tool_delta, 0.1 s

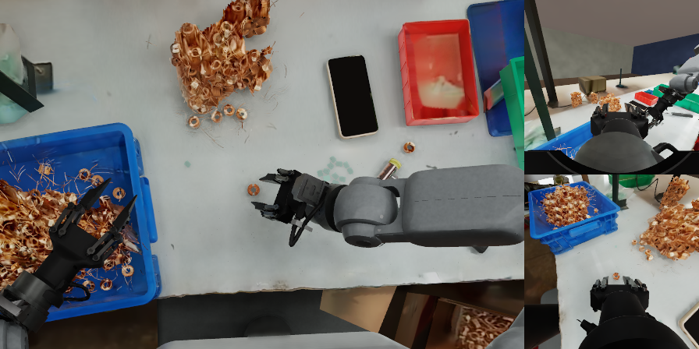R -5 1213 152, -53 82 19, 34 0 94, 46. L -219 994 123, 53 23 81, 84 -5 -54, 50. Camera 1245, 0 99 15, 100 0 0

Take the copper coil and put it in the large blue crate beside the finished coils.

R501501507500500500499 L500500500500500500499
